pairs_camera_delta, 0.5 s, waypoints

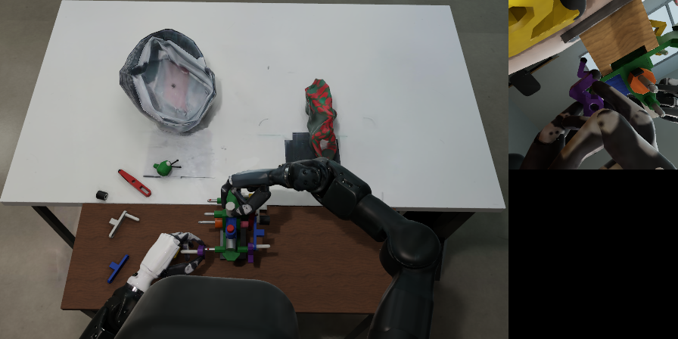R -56 91 1014, -68 73 -13, -72 -61 32, 18, tips -74 91 151, -80 133 160, -83 101 130, -110 121 131, -96 103 84. L -121 186 1063, 100 0 0, 0 -100 -3, 21, tips 65 99 154, 69 143 159, 74 111 130, 101 133 132, 88 112 84. Camera 1102, 1 -49 -87

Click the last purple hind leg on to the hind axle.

R: position x=+1 y=+1 z=+3 rotation rx=-0.2 ry=+0.9 rz=+0.2 grip=-18 ring ring_x=+0 ring_y=+0 ring_z=+0 | L: position x=+7 y=+2 z=+1 rotation rx=+0.5 ry=+0.1 rz=-0.4 grip=-21 index index_x=+0 index_y=+0 index_z=+0 middle middle_x=+0 middle_y=+0 middle_z=+0
